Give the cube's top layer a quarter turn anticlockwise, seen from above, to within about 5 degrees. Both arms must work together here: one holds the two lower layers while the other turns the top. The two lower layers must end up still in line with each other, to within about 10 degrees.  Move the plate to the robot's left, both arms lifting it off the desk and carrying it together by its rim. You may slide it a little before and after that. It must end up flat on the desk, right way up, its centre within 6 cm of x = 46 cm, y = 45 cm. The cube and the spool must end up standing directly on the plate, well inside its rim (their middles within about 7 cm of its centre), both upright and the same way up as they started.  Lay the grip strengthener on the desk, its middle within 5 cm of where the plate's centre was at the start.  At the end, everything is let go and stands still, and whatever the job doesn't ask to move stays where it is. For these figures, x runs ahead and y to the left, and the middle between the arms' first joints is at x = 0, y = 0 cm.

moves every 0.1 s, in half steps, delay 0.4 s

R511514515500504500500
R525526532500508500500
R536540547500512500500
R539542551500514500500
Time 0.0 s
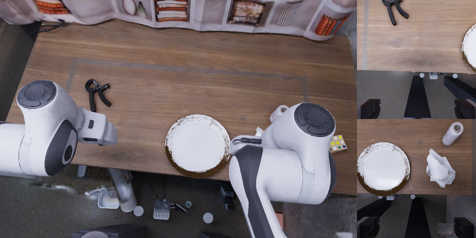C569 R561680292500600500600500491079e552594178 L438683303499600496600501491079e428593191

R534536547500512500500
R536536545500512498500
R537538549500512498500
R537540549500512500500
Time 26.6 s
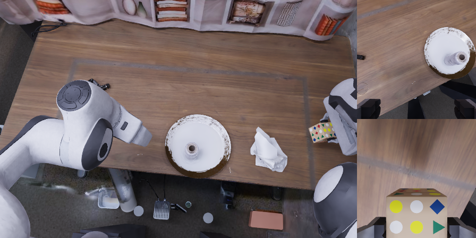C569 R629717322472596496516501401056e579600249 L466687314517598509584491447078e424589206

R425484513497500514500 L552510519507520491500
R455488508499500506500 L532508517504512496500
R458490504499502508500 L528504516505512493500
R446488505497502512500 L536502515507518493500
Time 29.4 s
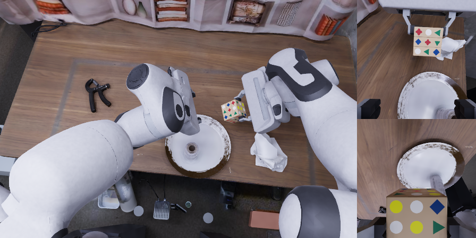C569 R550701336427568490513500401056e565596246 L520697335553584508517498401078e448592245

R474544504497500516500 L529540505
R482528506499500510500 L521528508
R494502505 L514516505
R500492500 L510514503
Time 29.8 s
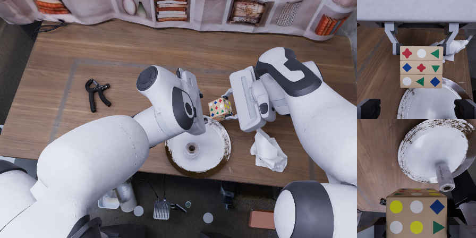C569 R541703337421561490512500401056e564597250 L526702336555583507513500401078e453594249

R498496498 L512522503
L512518505
L511512505
L508512503
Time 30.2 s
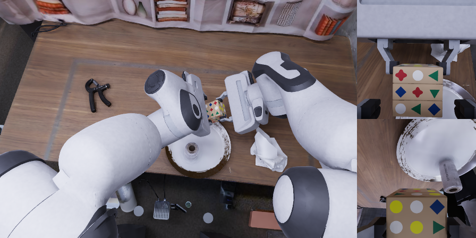C569 R538709338418556490512501401056e565600255 L529708337555583507513500401078e457597253

L508516503
L510514503
L506508503
L502504502
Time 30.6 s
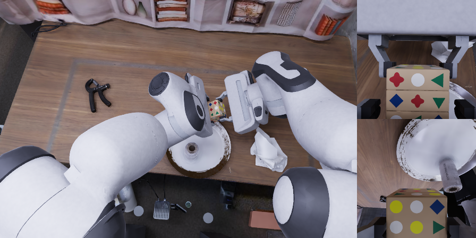C569 R538708338418556490512500401056e565600254 L531710337555584507513500401078e459599254

hold
hold
hold
L500502502500502500494
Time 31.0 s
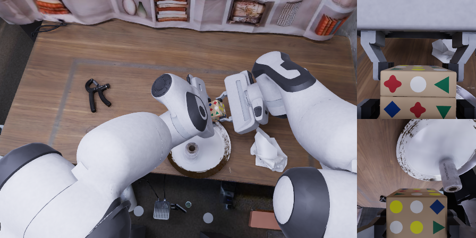C569 R537708338418556490512500401056e565600254 L533713337555584507513500401078e461600256

L500500500500502500494
L500500500500500500487
L500500500500500500487
L500500500500500500487
L498500502500500500487
L498500502500500500494
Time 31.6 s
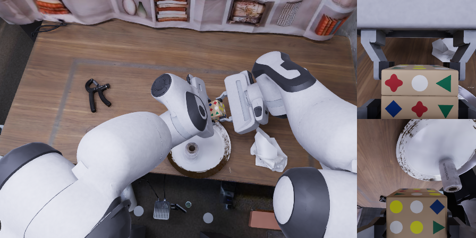C569 R538708338418556490512500401056e565600254 L533713338555583507513500401068e461600256

L498500502500500500494
R500500498516488503500 L498500502500500500494
R500500498532476503500 L498500502500500500504
R500500498555462507500
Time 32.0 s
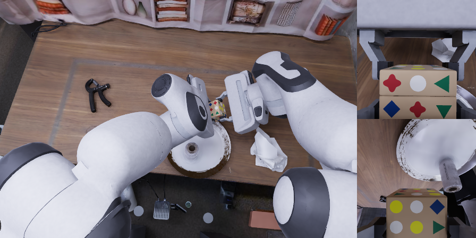C569 R538708338418556490512500401056e565600254 L533713337555583507513500401056e461600256

R502500500573450509500
R502500500581444511500
R502500500585442512500
R500500500585442512500
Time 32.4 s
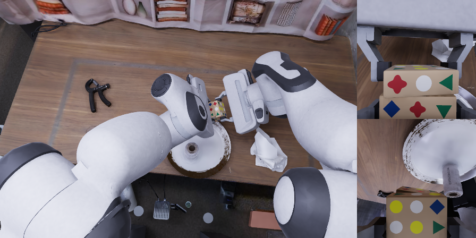C569 R538708338418556490521513403056e566600254 L533713338555583507513500401056e461600256

R498500500583442512500
R498498502571452510500
R498496502557462509500
R498496502529482505500
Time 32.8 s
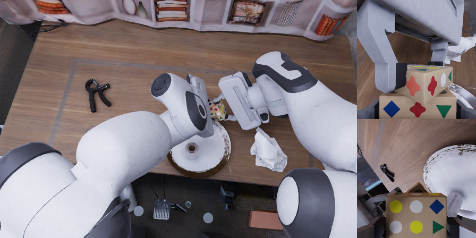C569 R538708338418556490553569450056e567600254 L533713338555583507513500401056e461600256

R496496502506496501500 L502502496
R496496502
R496494502
R496494502
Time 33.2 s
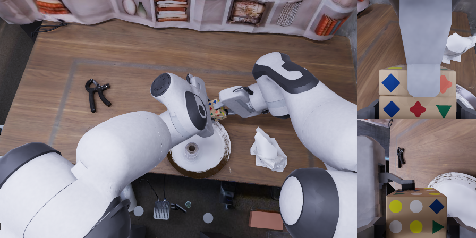C569 R538709338418556490556583505056e568600254 L533713338555583507513500401056e461600256

R496494502
R496496502
R498496502 L502504498
R498496502 L502504496
R498496502 L502504496
L502504496498500500523
L502504496498500500523
L498494496500500500516
R508514499 L492480501
R504512498 L478462496
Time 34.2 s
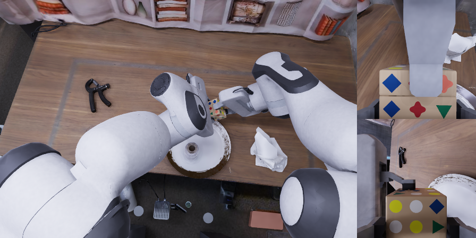C569 R538708338418556490556583507056e568600254 L533712338555583507513500401059e461600256

R502504500 L465452493
R500506498499504494500 L446456501490494503500
R498514496497508490500 L432476508485488507500
R493512493497508490500 L445496511487490507500
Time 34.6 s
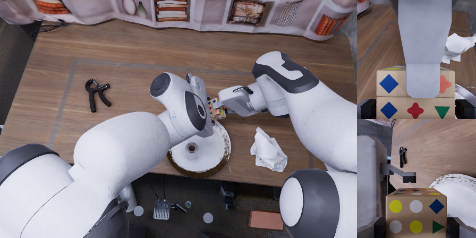C569 R537708338418556490555583507056e568600254 L532712338555583508513501401078e460600255

R491516493497512486500 L457510514485488507500
R493520493494518480500 L457528516479482510500
R491520489494514482500 L456530520483486510500
R489520489494514482500 L456528524483486508500
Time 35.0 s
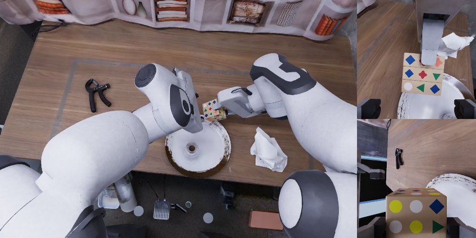C569 R537710338420559492559581504056e567600253 L520705339552585505518495402078e453595251

R495522492494518478500 L458528522481482508500
R495522490496514480500 L458528520483486510500
R489520487494512482500 L458526522483486508500
R495522490494516480500 L458526520481482510500
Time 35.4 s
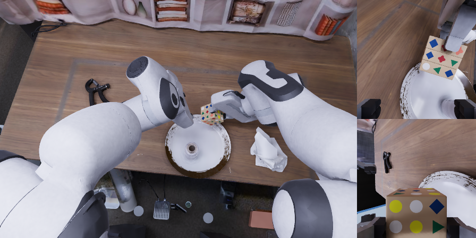C569 R536714336427568497568573495056e563598250 L511710342546589500529484406078e453597255

R497522490496514482500 L458528522483486508500
R491520489494514480500 L458528522483486508500
R495520490492518479500 L458528522479482510500
R495520490494514480500 L458526520483486510500
